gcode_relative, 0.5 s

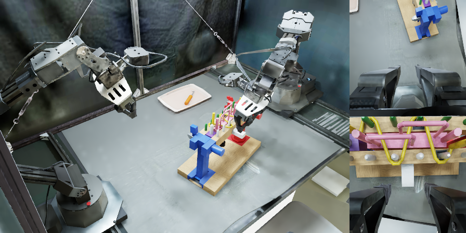R -146 -19 187, 25 3 -97, 17 -99 1, 44. L -13 295 304, -4 -46 -89, -100 10 -1, 23. Camera -573 586 755, 63 -49 -60, -62 -79 0

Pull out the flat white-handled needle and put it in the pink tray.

T1 G91 G1 X3.3 Y-0.1 Z-13.0 A-0.4 B-0.1 C0.6 S44.1
T2 G91 G1 X0.0 Y0.0 Z0.0 A0.0 B0.0 C0.0 S23.0
